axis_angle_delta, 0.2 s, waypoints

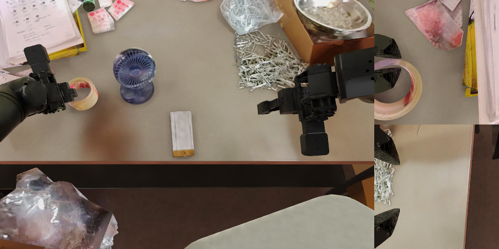R 510 -218 121, 34 0 -94, 0 100 0, 77. L 668 414 30, 54 14 -83, 26 -97 0, 15. Camera 135 64 815, 45 -3 -89, -8 -100 0

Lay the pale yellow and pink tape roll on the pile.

right position: 0.0 0.0 0.0; rotation: 0.39 -0.02 -0.92 0.1; gripper: 7.7
left position: 0.0 0.1 0.4; rotation: -0.08 0.98 0.18 0.5; gripper: 0.0
